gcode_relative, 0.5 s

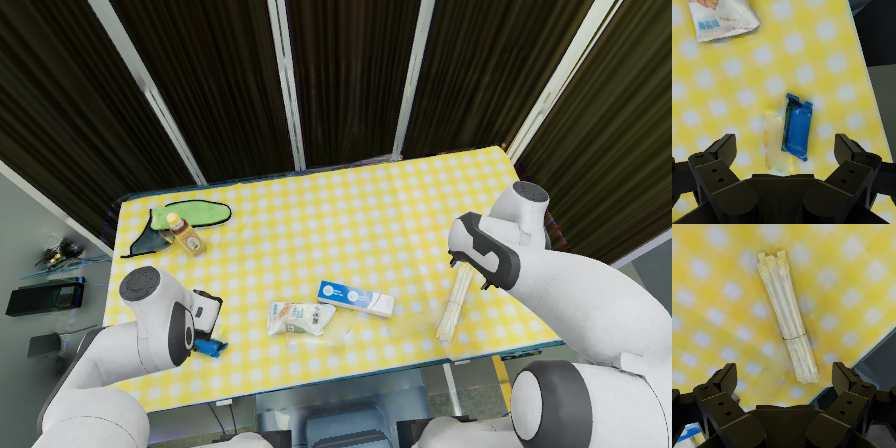R 391 -347 157, -16 12 -98, -73 -68 3, 85. L 304 337 159, -1 -1 -100, -96 27 1, 85. Camera 64 15 1110, 47 -3 -88, -7 -100 -1

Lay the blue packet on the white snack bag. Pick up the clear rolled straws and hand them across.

T1 G91 G1 X14.8 Y-19.5 Z-34.8 A2.5 B0.9 C9.8 S85.0
T2 G91 G1 X-5.4 Y20.3 Z-33.4 A0.4 B-0.2 C-3.2 S85.0
